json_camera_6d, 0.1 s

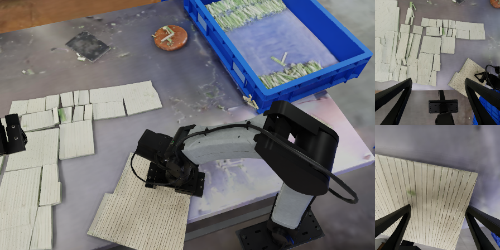R -38 170 834, -13 52 84, 98 19 3, 98. L -362 37 579, -11 13 99, 96 -25 14, 98. Camera 813, 0 -54 -84
{"right": {"position": [-0.038, 0.170, 0.834], "rotation": [0.146, -0.830, 0.538, 0.981, 0.193, 0.032], "gripper": 0.098}, "left": {"position": [-0.362, 0.037, 0.579], "rotation": [-0.267, -0.959, 0.094, 0.957, -0.253, 0.140], "gripper": 0.098}}

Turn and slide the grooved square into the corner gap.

{"right": {"position": [-0.077, 0.159, 0.835], "rotation": [0.045, -0.839, 0.542, 0.981, 0.139, 0.134], "gripper": 0.098}, "left": {"position": [-0.362, 0.037, 0.579], "rotation": [-0.267, -0.959, 0.093, 0.957, -0.253, 0.140], "gripper": 0.098}}
